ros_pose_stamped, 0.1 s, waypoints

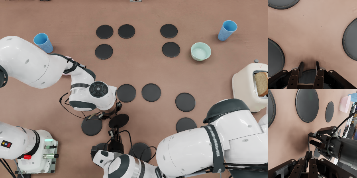R 70 119 71, 83 5 -56, 52 29 80, 6. L 151 148 11, -4 -3 -100, 55 -83 0, 36. Camera -90 17 1032, 36 1 -93, -1 -100 -2
right_pose: {position: {x: 0.0702, y: 0.1188, z: 0.0705}, orientation: {x: 0.516, y: 0.717, z: 0.297, w: 0.362}}
right_gripper: {position: 0.0058}
left_pose: {position: {x: 0.1511, y: 0.1483, z: 0.0110}, orientation: {x: 0.957, y: 0.289, z: -0.024, w: 0.008}}
left_gripper: {position: 0.0360}

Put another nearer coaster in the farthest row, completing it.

right_pose: {position: {x: 0.0732, y: 0.1146, z: 0.0720}, orientation: {x: 0.519, y: 0.714, z: 0.295, w: 0.366}}
right_gripper: {position: 0.0000}
left_pose: {position: {x: 0.1507, y: 0.1480, z: 0.0106}, orientation: {x: 0.957, y: 0.288, z: -0.024, w: 0.009}}
left_gripper: {position: 0.0358}
